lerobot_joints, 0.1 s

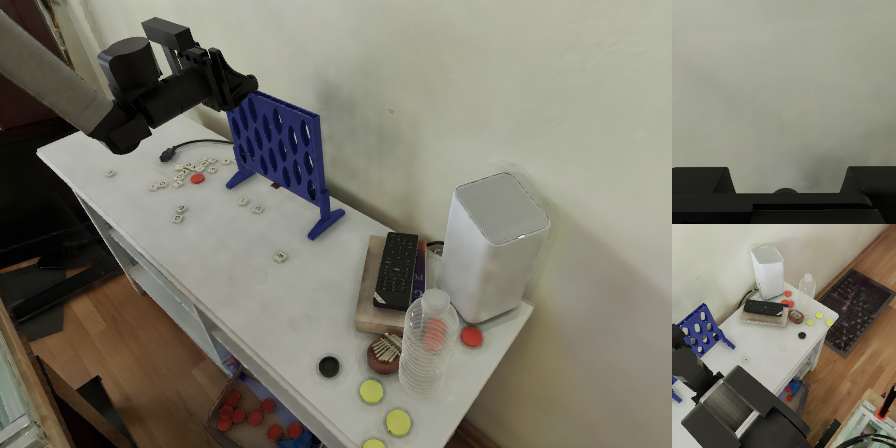R joints 3 126 62 68 -1 0, 582 31 262, 99 7 7, 7 -100 1, 27. Camera 206 -599 585, 49 54 -69, 71 -70 -5
{"j1.pos": 2.6, "j2.pos": 125.9, "j3.pos": 61.9, "j4.pos": 68.3, "j5.pos": -1.4, "j6.pos": -0.3, "grip.pos": 37}

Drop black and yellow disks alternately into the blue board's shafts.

{"j1.pos": 2.8, "j2.pos": 126.3, "j3.pos": 61.9, "j4.pos": 67.9, "j5.pos": -0.9, "j6.pos": 0.1, "grip.pos": 26}
